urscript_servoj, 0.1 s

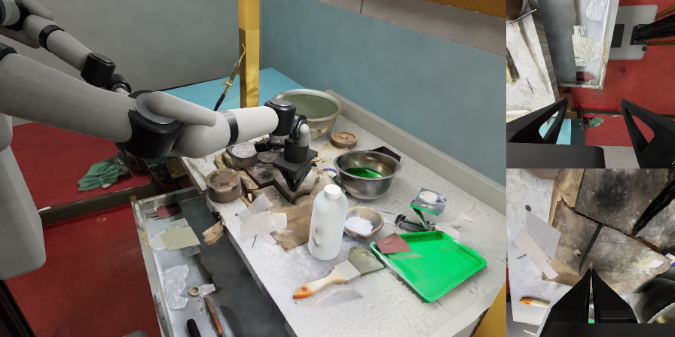R joints -60 13 -52 -46 -28 -4 -76, 592 -135 268, 1 1 -100, 92 39 1, 3. L joints -55 72 -75 -141 -7 58 -57, 303 173 289, 0 -1 -100, -100 2 0, 89. Camera 149 -741 839, 39 72 -57, 88 -48 0
servoj([-1.0487, 0.2316, -0.8998, -0.8022, -0.4849, -0.0614, -1.3294]) # right
rq_move(248) # right
servoj([-0.9520, 1.2576, -1.3168, -2.4682, -0.1166, 1.0061, -0.9923]) # left
rq_move(3) # left

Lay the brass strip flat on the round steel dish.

servoj([-1.0611, 0.2437, -0.9150, -0.8220, -0.4669, -0.0489, -1.3402]) # right
rq_move(255) # right
rq_move(1) # left
